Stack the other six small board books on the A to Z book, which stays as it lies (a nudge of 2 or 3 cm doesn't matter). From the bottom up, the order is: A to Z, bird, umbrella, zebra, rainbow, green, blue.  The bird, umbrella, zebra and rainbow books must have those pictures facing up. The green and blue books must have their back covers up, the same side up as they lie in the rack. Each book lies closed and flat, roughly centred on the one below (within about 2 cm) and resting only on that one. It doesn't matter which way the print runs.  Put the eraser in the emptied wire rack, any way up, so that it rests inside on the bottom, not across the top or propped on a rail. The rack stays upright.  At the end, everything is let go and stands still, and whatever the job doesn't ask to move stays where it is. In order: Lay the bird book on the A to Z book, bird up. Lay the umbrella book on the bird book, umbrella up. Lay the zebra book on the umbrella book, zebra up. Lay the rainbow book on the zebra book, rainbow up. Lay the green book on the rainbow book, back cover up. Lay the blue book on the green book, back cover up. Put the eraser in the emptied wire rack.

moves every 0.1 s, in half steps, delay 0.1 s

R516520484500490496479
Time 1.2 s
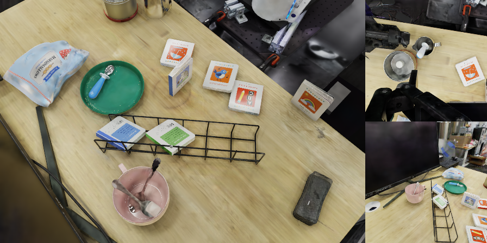C563 R483597439510597521578506438087e588522468

R529542467500480494479
R539554457500476494482
R523534474498486498492
R524530478496486496500
R525540469496480494500
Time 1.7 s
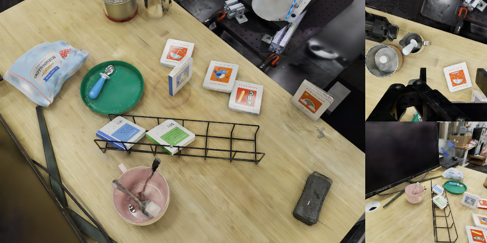C563 R490606433511597523587502450066e589522469

R535558459498476494500
R523538472498486498500
R522534476496486498500
R525538469496480496500
R535556459496476496500
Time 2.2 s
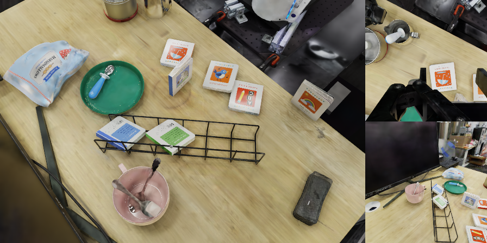C563 R496616425511597523594497466066e589522470

R521538472498486498500
R519534474496486498500
R523540468496482498500
R533558455496478498500
R521540472498486498500
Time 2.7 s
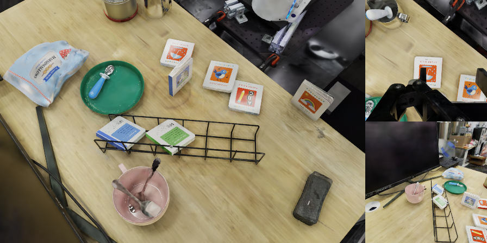C563 R503628416510597522598494483066e587522470

R519534474496486498500
R523538468496480498500
R535556455494478498500
R523540470496486498500
R519534472496486500500
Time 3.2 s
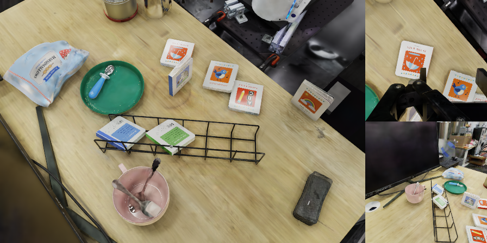C563 R510639408508597521600492499066e584521468

R525538467496480500500
R537556455494478500500
R521540470496486500500
R517532472496486500500
R525536465496482500500
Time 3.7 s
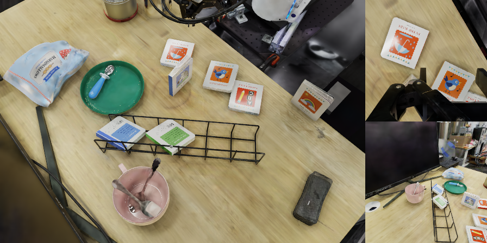C563 R516649400505598519599492515066e581520464

R537554455494478502500
R523540472496486502500
R521534474496486502500
R525538467496482502500
R535554459496480502500
